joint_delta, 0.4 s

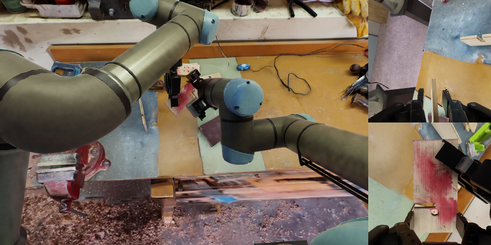R joints 96 -81 130 -183 -81 58, 552 -75 164, 66 23 -71, 49 58 65, 64. L joints 58 -47 58 -61 -114 54, 511 5 147, -72 -2 -69, 67 23 -70, 30. Camera 100 4 742, 48 -5 -87, -6 -100 2

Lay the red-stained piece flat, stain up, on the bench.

R500500500500500500460 L525543366573533525509
